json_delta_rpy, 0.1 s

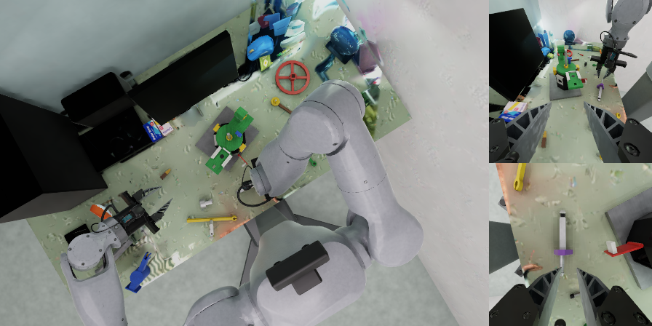R 210 -39 78, 2 7 -100, 99 -14 1, 21. L 316 235 250, 18 -79 -58, -98 -21 0, 46. Camera 247 5 1154, 4 -2 -100, -50 -87 0

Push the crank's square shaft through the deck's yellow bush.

{"right": {"position": {"x": -0.3, "y": 0.1, "z": 0.3}, "rotation": {"roll": 0.1, "pitch": 0.3, "yaw": 0.1}}, "left": {"grip": 0.57}}
